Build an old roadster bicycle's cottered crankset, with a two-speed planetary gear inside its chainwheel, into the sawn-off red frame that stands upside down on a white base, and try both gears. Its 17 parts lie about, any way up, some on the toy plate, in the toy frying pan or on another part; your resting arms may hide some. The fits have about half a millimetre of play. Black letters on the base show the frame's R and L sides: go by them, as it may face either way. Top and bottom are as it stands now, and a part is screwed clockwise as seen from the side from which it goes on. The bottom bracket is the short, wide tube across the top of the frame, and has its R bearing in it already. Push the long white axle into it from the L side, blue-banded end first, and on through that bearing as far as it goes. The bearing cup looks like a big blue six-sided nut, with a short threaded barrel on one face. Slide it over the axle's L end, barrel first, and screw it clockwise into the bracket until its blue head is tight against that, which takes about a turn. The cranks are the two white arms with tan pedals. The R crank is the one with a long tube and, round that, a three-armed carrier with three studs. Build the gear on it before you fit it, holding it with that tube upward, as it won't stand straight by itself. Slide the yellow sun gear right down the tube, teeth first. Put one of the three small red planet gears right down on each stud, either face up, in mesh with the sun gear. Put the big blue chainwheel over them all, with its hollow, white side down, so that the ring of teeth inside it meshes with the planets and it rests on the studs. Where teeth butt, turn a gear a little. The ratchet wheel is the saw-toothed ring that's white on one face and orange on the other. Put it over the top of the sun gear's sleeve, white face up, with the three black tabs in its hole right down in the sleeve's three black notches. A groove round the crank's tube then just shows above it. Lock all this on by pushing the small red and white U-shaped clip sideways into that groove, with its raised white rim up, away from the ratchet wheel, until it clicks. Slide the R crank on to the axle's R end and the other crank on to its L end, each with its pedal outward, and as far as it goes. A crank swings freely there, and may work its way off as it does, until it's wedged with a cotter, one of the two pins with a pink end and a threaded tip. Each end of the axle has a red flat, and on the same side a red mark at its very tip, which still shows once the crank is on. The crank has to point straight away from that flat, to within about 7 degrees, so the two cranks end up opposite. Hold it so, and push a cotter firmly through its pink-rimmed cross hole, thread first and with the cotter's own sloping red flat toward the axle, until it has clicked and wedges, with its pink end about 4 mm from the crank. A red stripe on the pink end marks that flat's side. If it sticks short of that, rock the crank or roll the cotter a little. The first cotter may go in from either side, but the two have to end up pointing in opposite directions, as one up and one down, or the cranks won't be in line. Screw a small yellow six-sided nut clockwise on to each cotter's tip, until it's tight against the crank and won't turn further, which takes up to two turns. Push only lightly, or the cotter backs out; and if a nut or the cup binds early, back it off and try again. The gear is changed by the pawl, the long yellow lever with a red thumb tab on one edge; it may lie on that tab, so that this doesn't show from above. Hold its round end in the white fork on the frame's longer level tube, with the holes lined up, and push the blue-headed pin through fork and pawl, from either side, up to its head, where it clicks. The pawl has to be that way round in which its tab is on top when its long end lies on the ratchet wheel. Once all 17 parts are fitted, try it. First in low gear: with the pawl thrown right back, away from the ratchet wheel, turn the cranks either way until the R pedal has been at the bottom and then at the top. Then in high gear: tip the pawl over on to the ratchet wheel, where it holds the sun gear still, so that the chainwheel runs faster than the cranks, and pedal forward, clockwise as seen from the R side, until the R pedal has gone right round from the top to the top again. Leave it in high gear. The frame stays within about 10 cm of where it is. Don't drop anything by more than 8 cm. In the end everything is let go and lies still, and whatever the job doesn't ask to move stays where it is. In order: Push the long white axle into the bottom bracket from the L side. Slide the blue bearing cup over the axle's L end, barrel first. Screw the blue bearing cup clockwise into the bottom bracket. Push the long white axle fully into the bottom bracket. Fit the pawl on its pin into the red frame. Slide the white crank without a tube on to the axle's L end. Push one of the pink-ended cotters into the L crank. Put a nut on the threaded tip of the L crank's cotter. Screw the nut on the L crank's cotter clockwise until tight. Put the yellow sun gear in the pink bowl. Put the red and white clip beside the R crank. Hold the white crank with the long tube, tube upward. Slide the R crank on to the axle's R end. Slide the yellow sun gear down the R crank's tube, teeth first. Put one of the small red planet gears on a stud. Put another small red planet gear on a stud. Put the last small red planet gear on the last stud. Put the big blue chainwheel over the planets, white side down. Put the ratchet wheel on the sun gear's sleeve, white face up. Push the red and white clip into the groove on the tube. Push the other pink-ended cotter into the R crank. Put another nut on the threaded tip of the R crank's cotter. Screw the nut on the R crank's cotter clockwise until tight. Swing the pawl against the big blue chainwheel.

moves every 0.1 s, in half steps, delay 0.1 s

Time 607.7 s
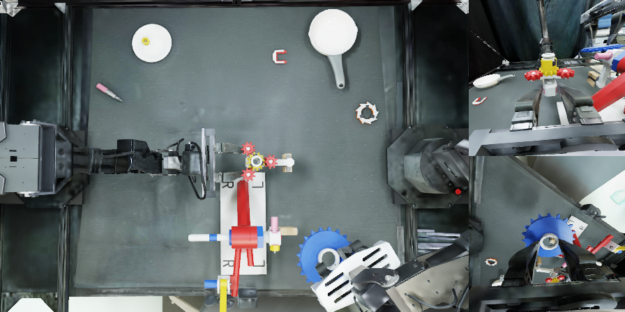C587 R544665209488599493412486455040 L511682256600500500500499400028

R454458564500526500500
R468472543500518500500
R466480544499518498500
R460480554500522496500
